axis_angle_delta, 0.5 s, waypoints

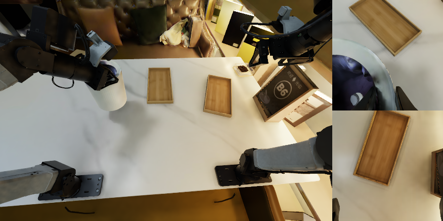R 277 -358 300, 45 0 -89, 0 -100 0, 98. L 289 148 243, 52 -45 -72, -68 -74 -3, 21. Camera -77 -2 559, 57 -6 -82, -7 -100 2

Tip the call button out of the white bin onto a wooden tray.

right position: 0.0 0.0 0.0
left position: -3.7 -6.0 0.7; rotation: -0.14 -0.20 -0.97 19.4; gripper: 0.0
